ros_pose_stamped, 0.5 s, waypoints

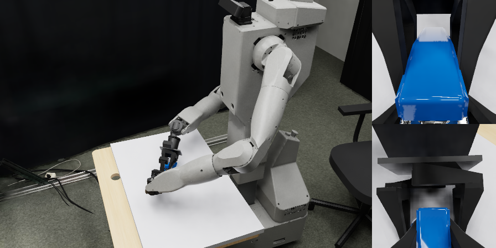R 479 86 56, 50 68 -54, 80 -59 0, 23. L 479 86 12, -52 -73 -45, -81 58 -1, 58. Camera 900 1493 1311, -29 -77 -56, -94 35 0
right_pose: {position: {x: 0.4792, y: 0.0863, z: 0.0558}, orientation: {x: -0.783, y: -0.395, z: -0.428, w: 0.217}}
right_gripper: {position: 0.0234}
left_pose: {position: {x: 0.4789, y: 0.0865, z: 0.0124}, orientation: {x: 0.387, y: -0.760, z: 0.241, w: 0.463}}
left_gripper: {position: 0.0582}

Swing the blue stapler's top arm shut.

right_pose: {position: {x: 0.4794, y: 0.0851, z: 0.0433}, orientation: {x: -0.787, y: -0.395, z: -0.423, w: 0.214}}
right_gripper: {position: 0.0219}
left_pose: {position: {x: 0.4769, y: 0.0875, z: 0.0104}, orientation: {x: 0.387, y: -0.761, z: 0.238, w: 0.463}}
left_gripper: {position: 0.0179}
